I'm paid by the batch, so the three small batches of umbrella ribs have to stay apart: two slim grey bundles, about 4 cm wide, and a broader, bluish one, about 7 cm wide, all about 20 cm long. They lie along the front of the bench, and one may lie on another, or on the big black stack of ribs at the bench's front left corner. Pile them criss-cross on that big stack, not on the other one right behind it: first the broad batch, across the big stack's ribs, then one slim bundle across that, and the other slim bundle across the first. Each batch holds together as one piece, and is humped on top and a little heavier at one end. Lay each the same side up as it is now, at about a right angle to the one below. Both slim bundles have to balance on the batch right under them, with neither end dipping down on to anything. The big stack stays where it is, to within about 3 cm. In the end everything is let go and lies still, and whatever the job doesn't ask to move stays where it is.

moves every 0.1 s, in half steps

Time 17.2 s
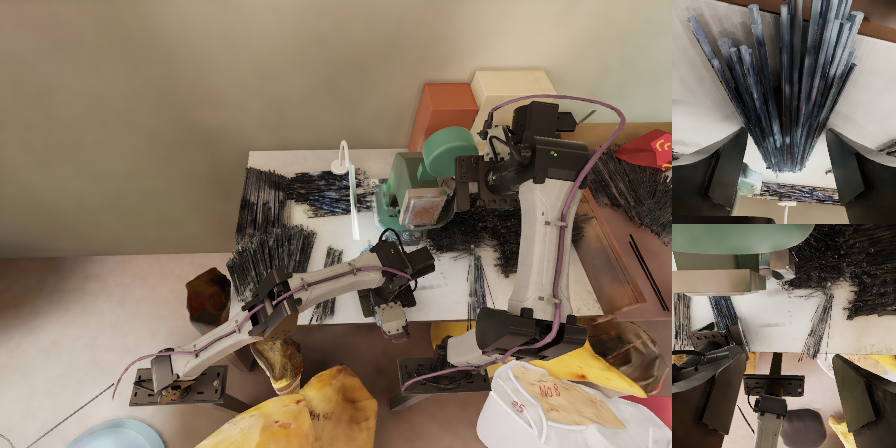C558 R574651356498587549600500504087 L531725339505600506403506478072

L500500500500500500460
L500500500500500500460
L500500500500500500460
L500500500500500500460
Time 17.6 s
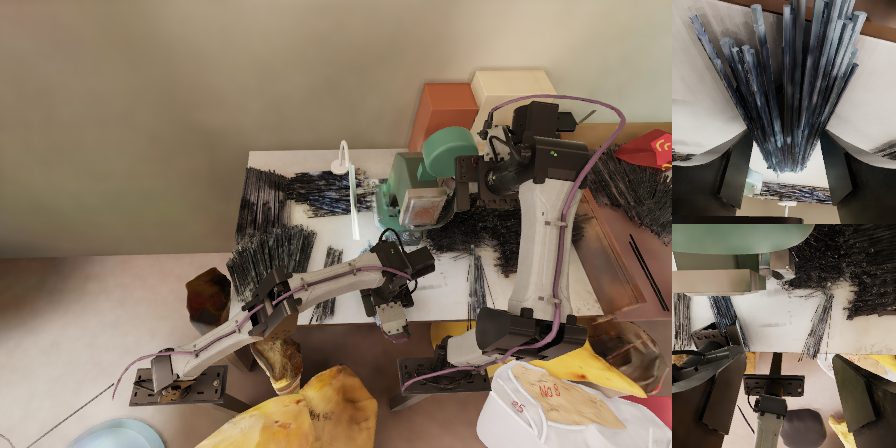C558 R574651356498587549600500504087 L531725339505600506403506478066

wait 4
L500486500501500498490
L500472500503500495490
L482452497501500498490
L467434493500500500490
L444420487
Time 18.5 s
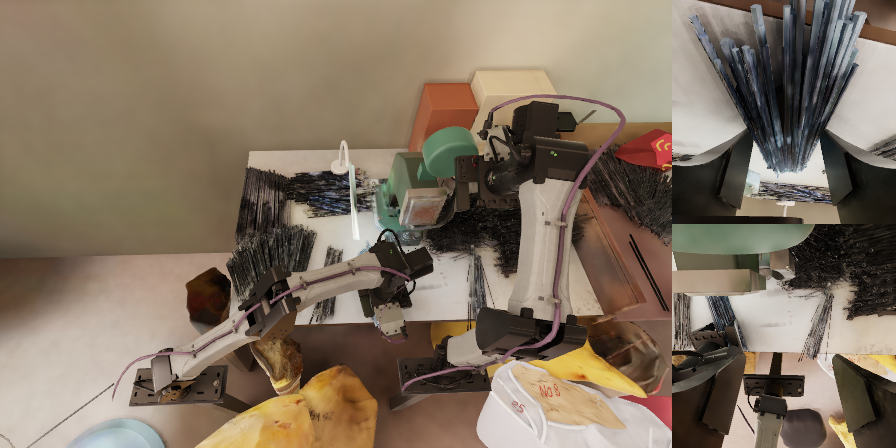C558 R574651356498587549600500504087 L528725338503600505402504478066

L428406484499496498490
L431398485501496496490
L440392486507486488490
L449386488511476480490
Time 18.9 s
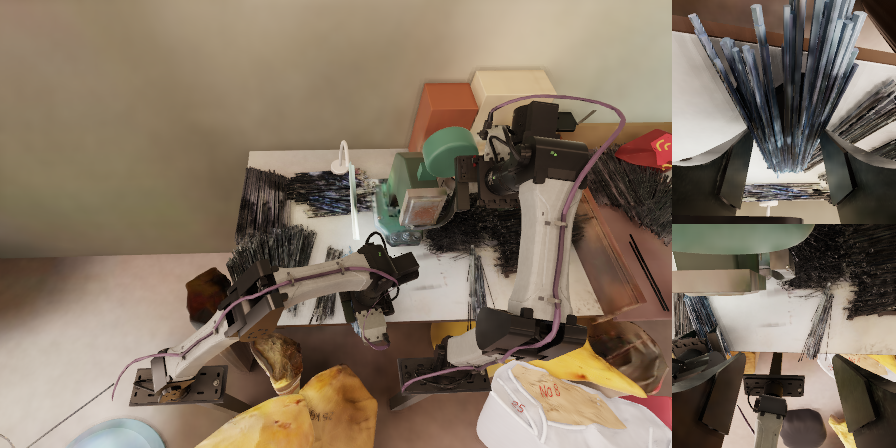C558 R574651356498587549600500504087 L515722333494600502403495477066

L446386487512470478490
L446390487514460477490
L445398485515452479490
L437410491515446481490
